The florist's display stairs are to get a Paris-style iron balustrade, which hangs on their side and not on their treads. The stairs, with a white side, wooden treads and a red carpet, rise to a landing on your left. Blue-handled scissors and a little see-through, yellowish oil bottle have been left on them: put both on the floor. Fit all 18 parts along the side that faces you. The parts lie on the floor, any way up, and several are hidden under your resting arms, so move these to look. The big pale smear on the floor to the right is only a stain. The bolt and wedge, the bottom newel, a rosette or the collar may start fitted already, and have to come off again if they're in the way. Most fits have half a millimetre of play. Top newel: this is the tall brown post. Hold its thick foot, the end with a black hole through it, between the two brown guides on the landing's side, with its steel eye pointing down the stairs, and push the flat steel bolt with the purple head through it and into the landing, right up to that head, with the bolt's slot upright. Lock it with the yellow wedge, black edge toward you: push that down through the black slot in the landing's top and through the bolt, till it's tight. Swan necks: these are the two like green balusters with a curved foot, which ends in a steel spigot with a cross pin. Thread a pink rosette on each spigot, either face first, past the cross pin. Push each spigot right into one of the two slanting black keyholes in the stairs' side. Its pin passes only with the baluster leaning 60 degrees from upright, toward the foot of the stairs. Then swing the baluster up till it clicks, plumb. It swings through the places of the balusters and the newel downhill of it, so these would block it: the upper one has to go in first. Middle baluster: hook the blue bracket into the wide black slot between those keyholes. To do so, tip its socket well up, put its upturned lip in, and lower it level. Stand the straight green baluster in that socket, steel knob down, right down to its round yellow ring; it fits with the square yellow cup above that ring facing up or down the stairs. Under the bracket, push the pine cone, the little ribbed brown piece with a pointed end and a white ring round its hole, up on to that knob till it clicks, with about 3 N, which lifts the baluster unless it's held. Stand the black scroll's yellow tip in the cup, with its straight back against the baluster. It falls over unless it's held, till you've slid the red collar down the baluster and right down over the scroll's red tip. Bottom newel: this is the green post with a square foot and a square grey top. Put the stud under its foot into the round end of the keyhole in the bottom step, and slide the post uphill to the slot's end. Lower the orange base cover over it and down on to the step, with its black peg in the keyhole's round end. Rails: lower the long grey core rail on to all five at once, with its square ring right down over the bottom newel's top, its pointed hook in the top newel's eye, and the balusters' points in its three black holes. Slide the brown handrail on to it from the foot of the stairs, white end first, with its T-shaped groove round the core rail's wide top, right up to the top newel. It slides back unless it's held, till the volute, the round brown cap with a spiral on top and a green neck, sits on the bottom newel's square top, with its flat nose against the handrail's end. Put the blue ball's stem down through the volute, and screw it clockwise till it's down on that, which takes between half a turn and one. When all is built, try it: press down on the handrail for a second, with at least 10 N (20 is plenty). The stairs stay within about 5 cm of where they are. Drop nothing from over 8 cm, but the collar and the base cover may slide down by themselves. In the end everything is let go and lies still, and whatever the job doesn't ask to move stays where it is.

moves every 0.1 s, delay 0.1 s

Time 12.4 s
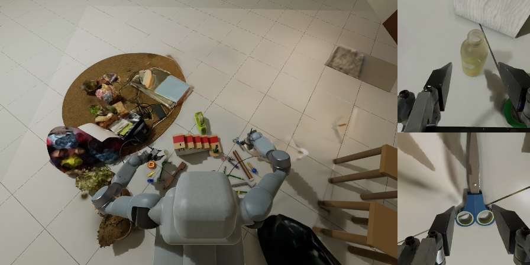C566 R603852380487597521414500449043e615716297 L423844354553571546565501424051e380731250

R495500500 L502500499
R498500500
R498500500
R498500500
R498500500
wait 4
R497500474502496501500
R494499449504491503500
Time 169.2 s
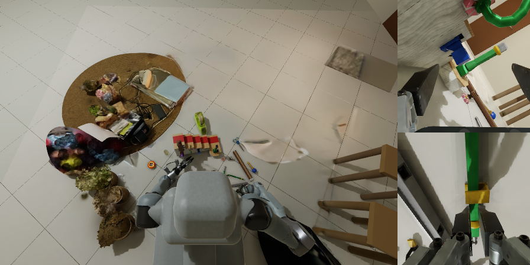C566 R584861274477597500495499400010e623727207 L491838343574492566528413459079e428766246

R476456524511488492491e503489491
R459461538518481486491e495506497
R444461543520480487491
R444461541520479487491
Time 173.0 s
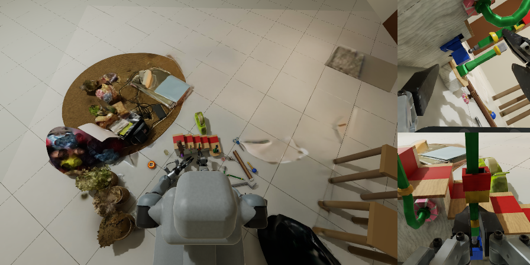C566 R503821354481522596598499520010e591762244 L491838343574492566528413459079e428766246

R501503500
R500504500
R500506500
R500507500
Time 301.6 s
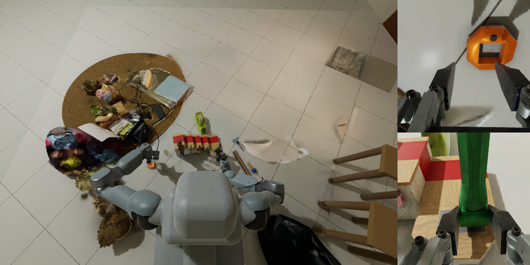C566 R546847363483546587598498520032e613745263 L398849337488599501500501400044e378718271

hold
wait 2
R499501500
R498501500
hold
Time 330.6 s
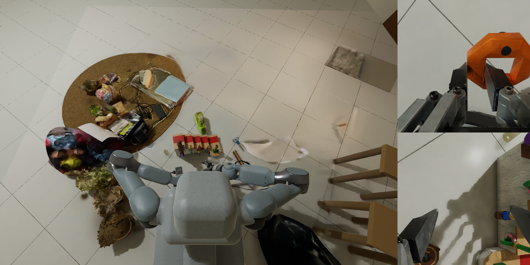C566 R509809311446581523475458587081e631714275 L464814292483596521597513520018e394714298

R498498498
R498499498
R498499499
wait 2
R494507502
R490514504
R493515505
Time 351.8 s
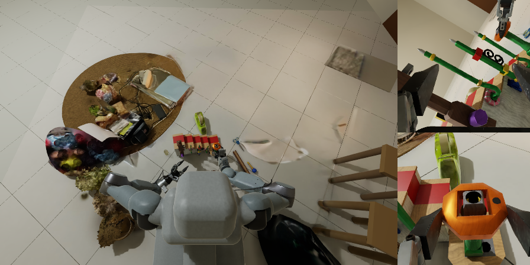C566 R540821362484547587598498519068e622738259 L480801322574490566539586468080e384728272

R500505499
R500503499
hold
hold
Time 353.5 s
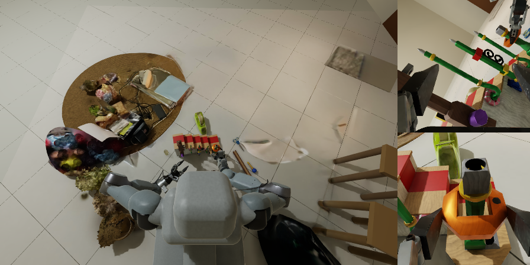C566 R539832361484547587598498519068e617742259 L480801322574490566539586468080e384728272

R502521500
R502520500
R502519500e490510495
R502516500e491509495
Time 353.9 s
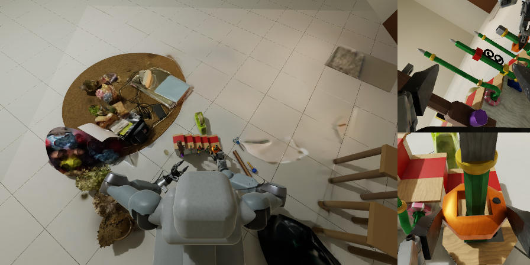C566 R539839361483547586598498520068e614746259 L480801322574490566539586468080e384728272

R503513500
R503510502
R502510502
R502508501
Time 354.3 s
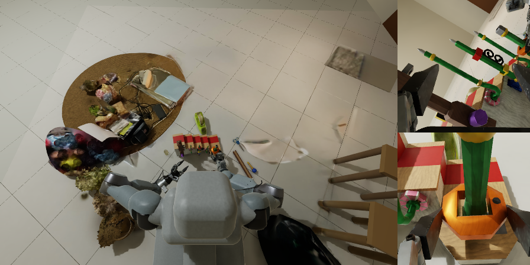C566 R539844361484548586598498519068e611748258 L480801322574490566539586468080e384728272

R501507501
R501506500
R501505500
R501505500
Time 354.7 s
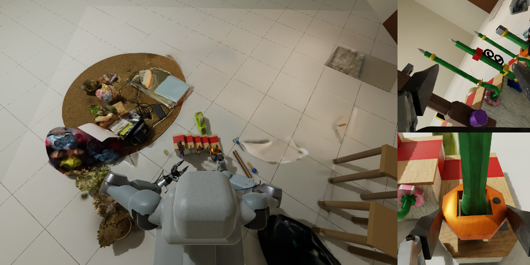C566 R540847361484548587598498519068e610749258 L480801322574490566539586468080e384728272

R500506500
R500506500
R501506499
R501504499
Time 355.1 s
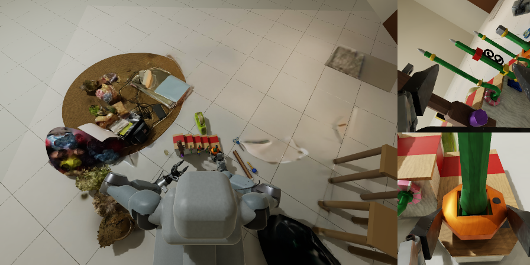C566 R540848361484547587598498519068e609750258 L480801322574490566539586468080e384728272

R501502499
hold
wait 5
R500503499
R500505499
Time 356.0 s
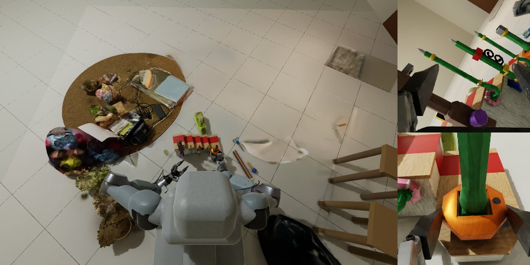C566 R540849362484547587598498519068e608750258 L480801322574490566539586468080e384728272

R500506499
R500506499
R500505499
R500505499
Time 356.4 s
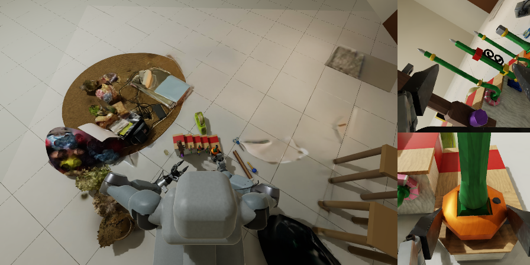C566 R540851362484547587598498519068e607751258 L480801322574490566539586468080e384728272

R500504499
R500503499
hold
hold
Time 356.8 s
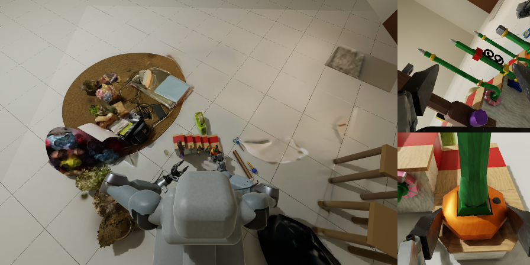C566 R540851362484547587598498519068e607751258 L480801322574490566539586468080e384728272

hold
R500501499500499500514
R500501499500499500511
R501500499500500500509
R502499502
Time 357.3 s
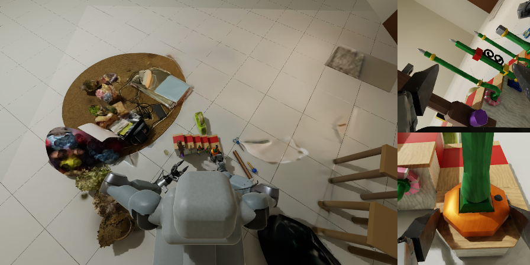C566 R539852361483548586598498520078e607751258 L480801322574490566539586468080e384728272

R502499502
R501498502
R501499502
R503494493
R504489484
R502487478
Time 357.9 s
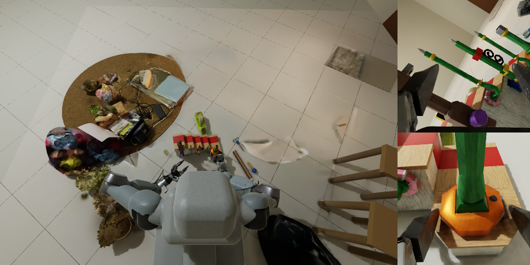C566 R542850359485547587598497519078e609750257 L480801322574490566539586468080e384728272

R499487477
R498492486
R497498494
R497499499
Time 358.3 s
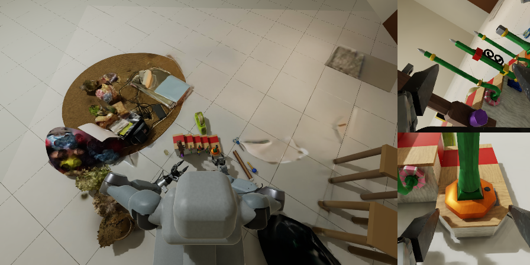C566 R542847353484547587598498519078e614747254 L480801322574490566539586468080e384728272

R498500499
R498500499
R498500499
R498500499
R498500499
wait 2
R512500480494488492467
R525500461488476484467
R538498456487473481477
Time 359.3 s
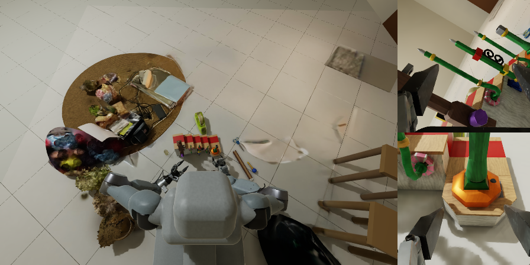C566 R547849344476558578592489537051e620739254 L480801322574490566539586468080e384728272

R529495457487472482493
R528497455486472482500
R531496457487472482500
R531496457487472482500e518463497
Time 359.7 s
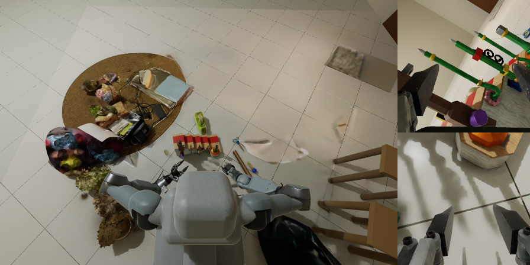C566 R559849323467580551563479574045e635719255 L480801322574490566539586468080e384728272

R531497457486473482500e513470497
R531497459487473482500
R532497460487473482500
R533498456486473481500
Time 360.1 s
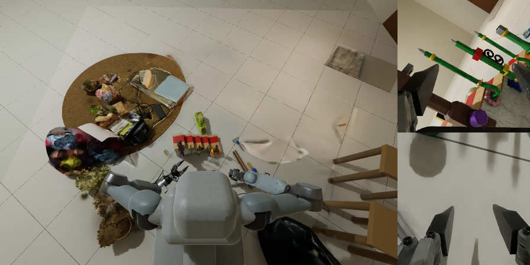C566 R573849303476595519521486597045e639708256 L480801322574490566539586468080e384728272

R532497457487473481500
R527497463488477484500
R523498468490480487500
R510499485495489494500
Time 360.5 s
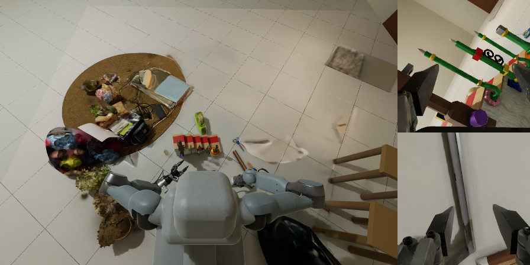C566 R586849286498600497483502599045e640705259 L480801322574490566539586468080e384728272

R501499495
hold
hold
hold
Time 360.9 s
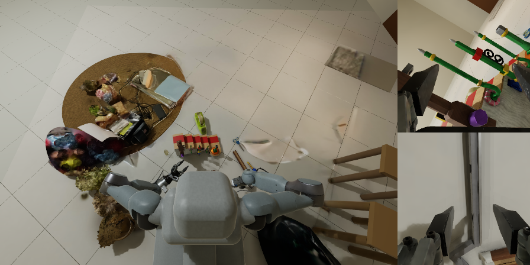C566 R586849285499600496481504598045e639706260 L480801322574490566539586468080e384728272

hold
R499513501500501499487
R498525502500501499487
R499531499500500500492
R504530498
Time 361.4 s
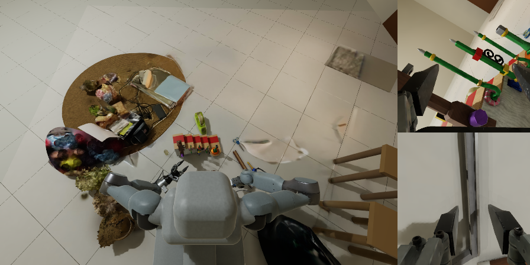C566 R584856286499600496481503598033e637710262 L480801322574490566539586468080e384728272

R505522497
R504514499
R503506500
R501503499
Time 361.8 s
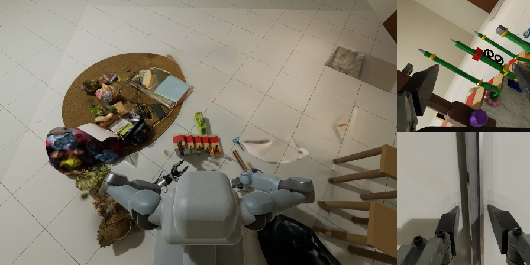C566 R585862285499600496482504598033e635715263 L480801322574490566539586468080e384728272

hold
hold
R501501500500501499467
R501501500500501499467
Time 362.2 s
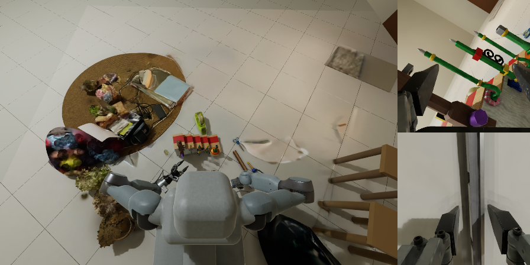C566 R586862285500600496482504598021e635715264 L480801322574490566539586468080e384728272

R500500500500500500479
R500500500500500500488
R500500500500500500488
R500500500500500500488
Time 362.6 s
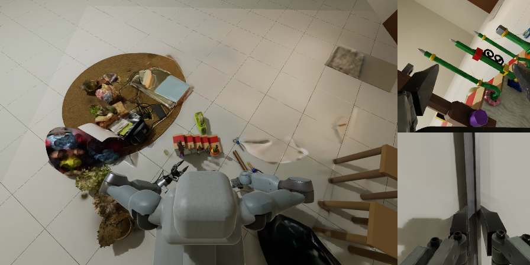C566 R585862285500600496482504598013e635714263 L480801322574490566539586468080e384728272

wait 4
R498480503501500501490
R495460506502500502490
R479452524510500507490
R463454539517499512490
R458455541518498513490
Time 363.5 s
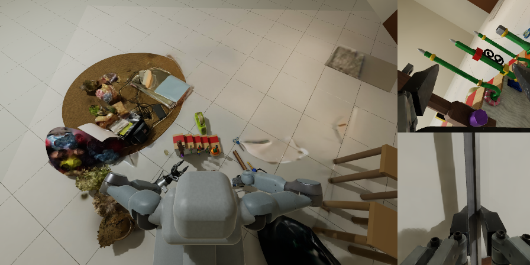C566 R581849291493600506482493598013e639706259 L480801322574490566539586468080e384728272

R460455539518499513490
R459455540518499513490
R461456538517499512490
R461456539518499513490
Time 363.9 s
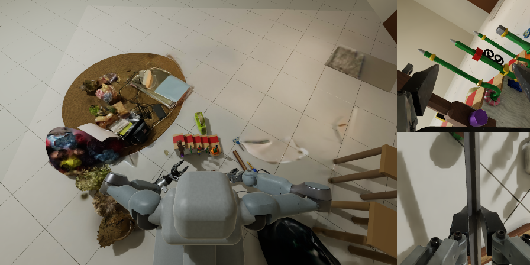C566 R562829311473590534485461591013e642699254 L480801322574490566539586468080e384728272

R462456539518499513490e501499491
R462457539519501513490e500506494
R460457540520502513490
R455461537521505514490
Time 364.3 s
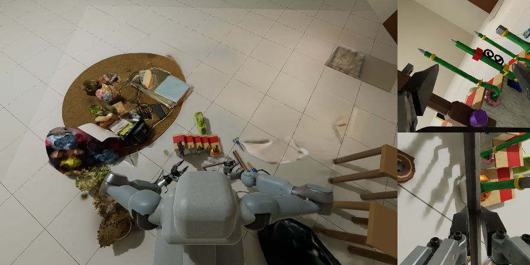C566 R547811328459571558495435576013e641703253 L480801322574490566539586468080e384728272

R453462537523509515490
R452469533524514516490
R453473533525517517490
R452476530524518517490
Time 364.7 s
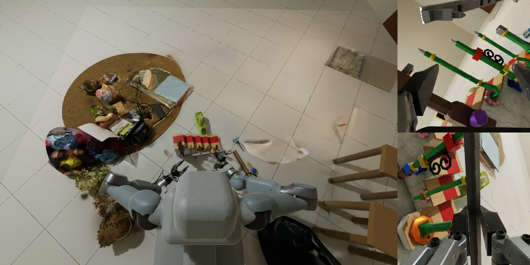C566 R527795345460533586525414545013e631723255 L480801322574490566539586468080e384728272

R455477531524519517490e435586491
R464483525519515513490e439567488
R478492519513512509490
R492496513508507503490
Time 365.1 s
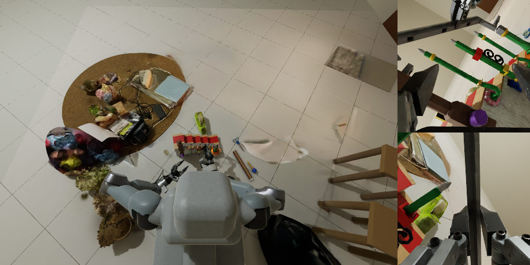C566 R511786355477500597549414511013e612749255 L480801322574490566539586468080e384728272

R498499505502502500490
R502500502
R501498501
R501498501
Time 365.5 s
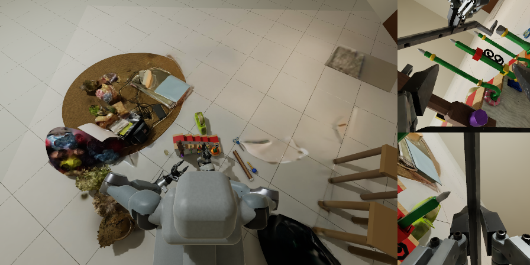C566 R511786356479498598549413509013e607752254 L480801322574490566539586468080e384728272

R501498501
R501498501
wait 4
R500502500
R500504500
R501506499
R500506498
R499504498
